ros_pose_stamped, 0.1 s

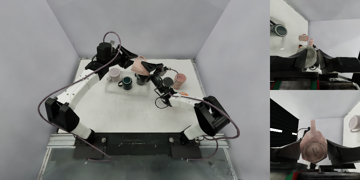R 368 -27 318, 80 55 23, 10 26 -96, 81. L 405 20 358, 66 -69 -29, 7 -34 94, 43. Camera -112 12 858, 51 0 -86, 0 -100 0
right_pose: {position: {x: 0.3675, y: -0.0269, z: 0.3183}, orientation: {x: -0.523, y: 0.331, z: -0.312, w: 0.721}}
right_gripper: {position: 0.0811}
left_pose: {position: {x: 0.4052, y: 0.0202, z: 0.3577}, orientation: {x: 0.771, y: 0.229, z: 0.273, w: 0.528}}
left_gripper: {position: 0.0429}

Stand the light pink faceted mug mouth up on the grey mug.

right_pose: {position: {x: 0.3667, y: -0.0277, z: 0.3204}, orientation: {x: -0.521, y: 0.329, z: -0.313, w: 0.722}}
right_gripper: {position: 0.0637}
left_pose: {position: {x: 0.4061, y: 0.0094, z: 0.3723}, orientation: {x: 0.755, y: 0.226, z: 0.293, w: 0.541}}
left_gripper: {position: 0.0424}
